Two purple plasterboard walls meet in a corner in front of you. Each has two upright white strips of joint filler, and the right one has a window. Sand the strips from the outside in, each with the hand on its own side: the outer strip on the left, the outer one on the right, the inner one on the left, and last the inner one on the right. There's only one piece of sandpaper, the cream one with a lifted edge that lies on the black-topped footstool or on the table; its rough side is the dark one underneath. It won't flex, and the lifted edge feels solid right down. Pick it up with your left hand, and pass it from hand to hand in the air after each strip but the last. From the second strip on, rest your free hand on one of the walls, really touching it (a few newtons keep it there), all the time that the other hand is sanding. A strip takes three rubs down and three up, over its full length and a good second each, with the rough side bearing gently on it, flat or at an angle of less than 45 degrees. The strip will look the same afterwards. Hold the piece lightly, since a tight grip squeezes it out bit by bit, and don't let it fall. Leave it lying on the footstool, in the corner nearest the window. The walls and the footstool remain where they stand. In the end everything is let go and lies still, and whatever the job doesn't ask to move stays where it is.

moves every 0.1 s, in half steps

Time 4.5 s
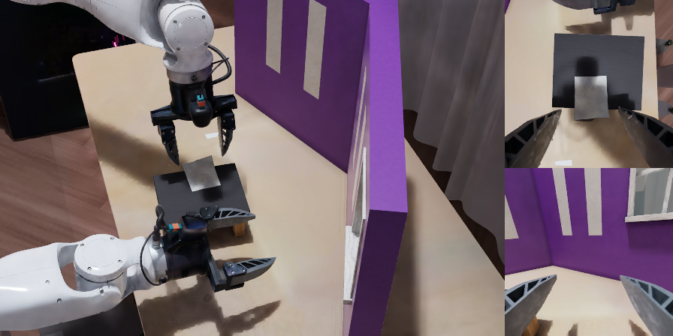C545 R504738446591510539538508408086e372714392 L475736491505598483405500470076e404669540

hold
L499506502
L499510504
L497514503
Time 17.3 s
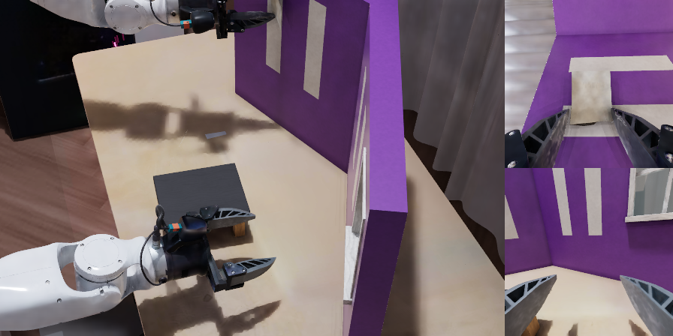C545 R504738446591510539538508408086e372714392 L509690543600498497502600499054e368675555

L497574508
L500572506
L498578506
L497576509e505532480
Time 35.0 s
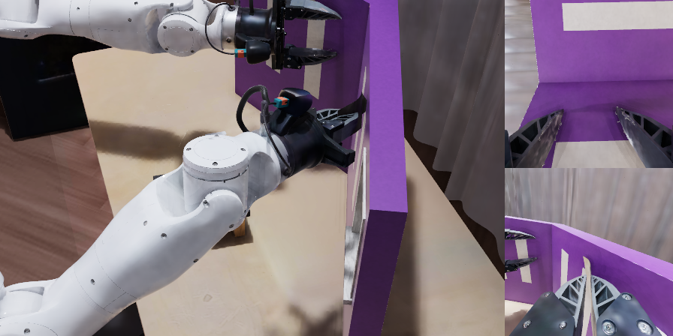C545 R535676450568517571573487433005e427705378 L535688516599501485499600500069e392687538

L501498504
L501498504
hold
L501498504
L501498504
hold
L501498504
hold
R503528499496500501500
R503554499489500500500 L501498504
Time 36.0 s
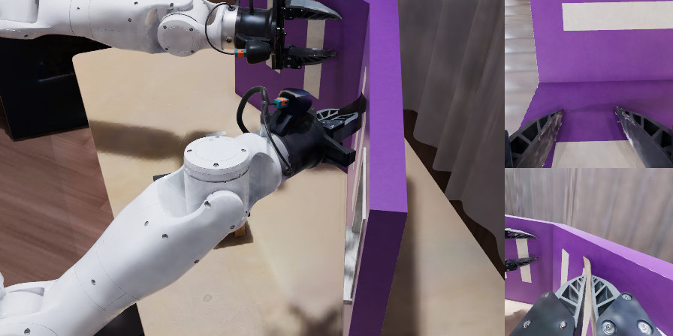C545 R535676450568516572574486434005e427705378 L535688516599500485499600500069e392687538

R503582497484502503500 L501498504
R503588497483502505500
R502566494488502504500
R502564494488502504500 L501498504
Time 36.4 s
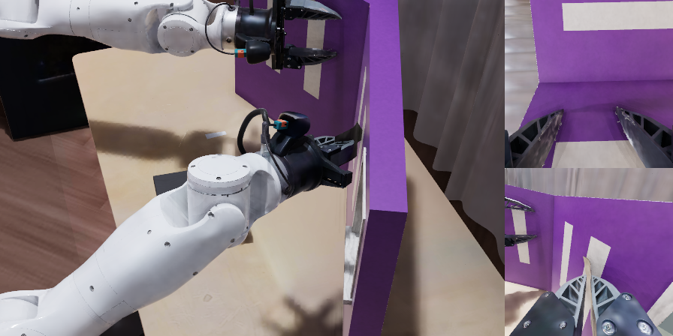C545 R535691451567524570574480436005e424706376 L535688516599500485499600500070e392687538

R504574495486502504500 L501498504
R503570497488502504500 L501498504
R502570494489502502500
R502576494487502502500 L501498504
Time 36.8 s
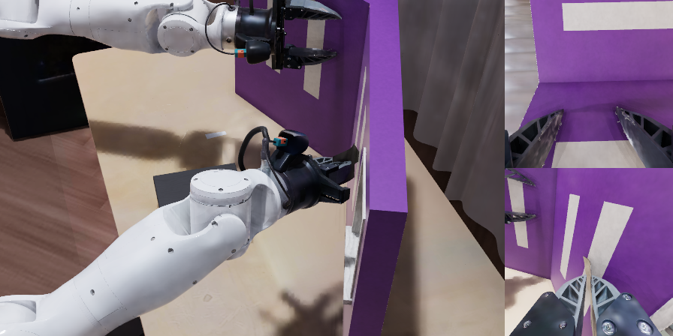C545 R535701451567529568574476437005e423706375 L535688516599500485499600500070e392687538

R503574492486504504500
R502570494486504504500 L501498504
R504576495486502504500
R502566494488502504500 L501498504
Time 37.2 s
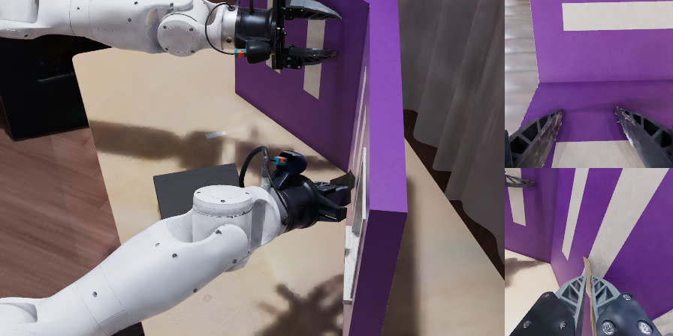C545 R535716452567537565574471440005e422707374 L535688516599500485499600500070e392687538

R502564494489502502500 L501498504
R502572494487502502500
R503558492490504503500
R503500492501504503500 L501500504
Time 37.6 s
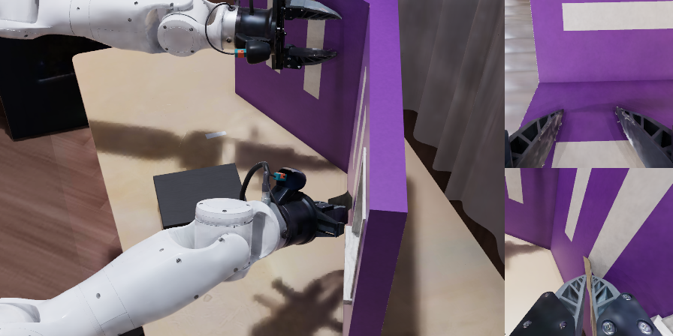C545 R535726451567542562574468441005e422707375 L535688516599500485499600500070e392687538

R505454493508502501500 L501498504
R504428495513500498500 L501498504
R506420494514502496500 L501500504
R506416494517502495500 L501500504
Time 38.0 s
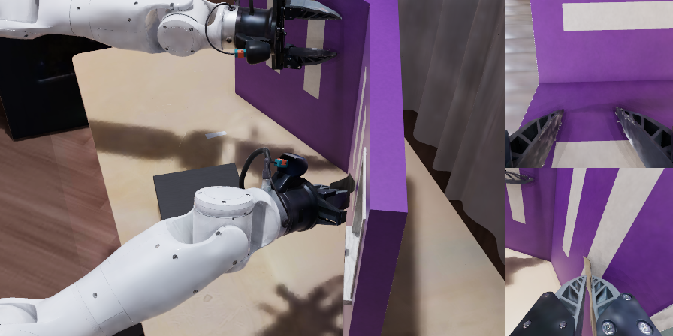C545 R534714451566537565575474439005e422706374 L535688516599500485500600500070e392687538

R506412494517502495500 L501498504
R506410494516502497500 L501498504
R506408496517502495500 L501500504
R504408495517502495500 L501500504
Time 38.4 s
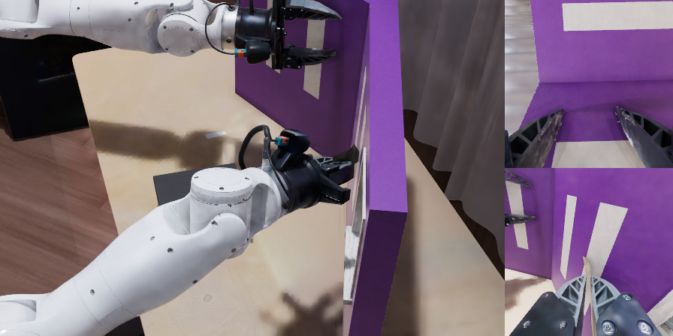C545 R534698451567529568574480436005e424706375 L535688516599500485500600500070e392687538

R504410495517502495500 L501498504
R504412495517502495500 L501498504
R504416495516502497500 L501500504
R504420495514500496500 L501500504
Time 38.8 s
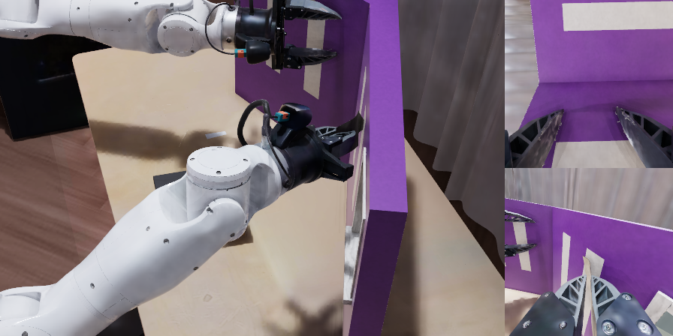C545 R534683450567521571574485434005e426705377 L535688516599500485500600500070e392687538

R504422495514500496500 L501498504
R504482495503502497500 L501498504
R503538497492502497500 L501500504
R501548496491502501500 L501500504
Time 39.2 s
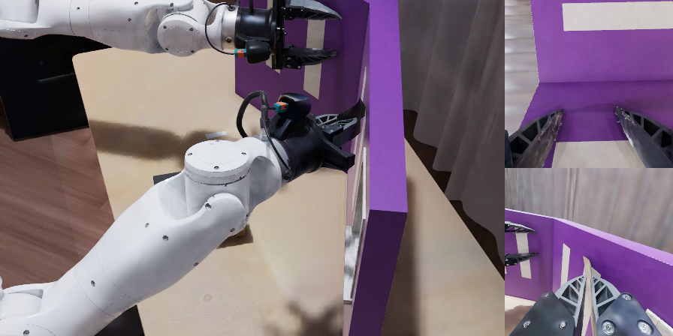C545 R535680451567519571574484434005e426705377 L535688516599500485500600500070e392687538

R502560494490502505500 L501498504
R503566497487502502500 L501498504
R503564497488502504500 L501500504
R502566494488502504500 L501500504
